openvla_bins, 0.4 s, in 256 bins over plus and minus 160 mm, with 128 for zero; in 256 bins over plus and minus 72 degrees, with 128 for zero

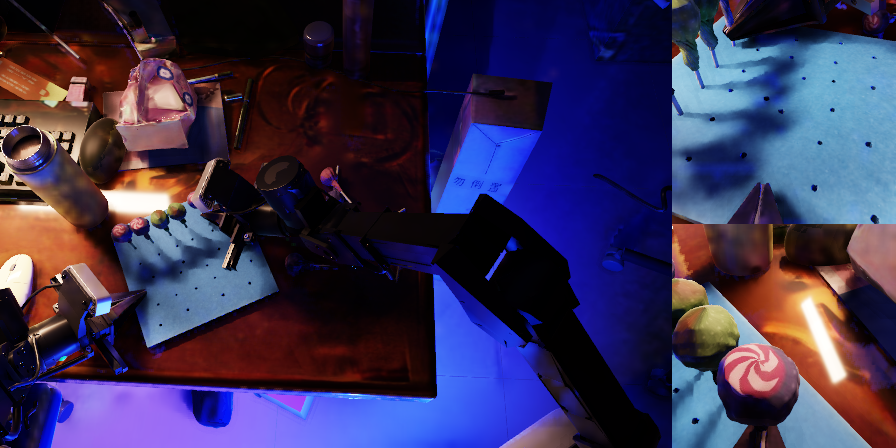R -188 -16 818, -87 -5 50, 27 -88 40, 3. L -280 102 777, 70 -40 59, 66 68 -31, 0. Camera 766, 0 -41 -91

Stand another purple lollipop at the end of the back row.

128 129 130 127 129 128 44 129 128 128 128 128 128 0
